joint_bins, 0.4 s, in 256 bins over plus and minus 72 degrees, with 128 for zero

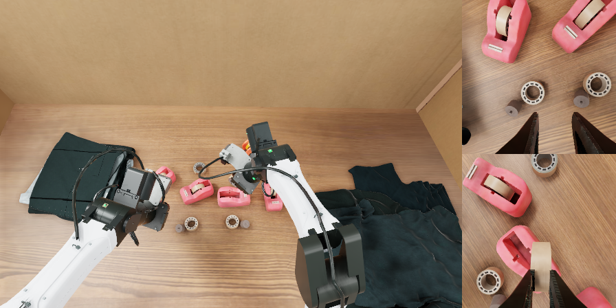R joints 16 113 91 -49 -19 -37, 420 -82 120, 21 38 -90, 82 -57 -5, 15. L joints -20 86 61 -43 0 0, 324 138 129, 37 -12 -92, -32 -95 -1, 29. Camera 68 -48 889, 49 -1 -87, 0 -100 2

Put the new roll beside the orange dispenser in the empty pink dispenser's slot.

128 138 139 110 120 88 25 128 128 128 128 128 128 83
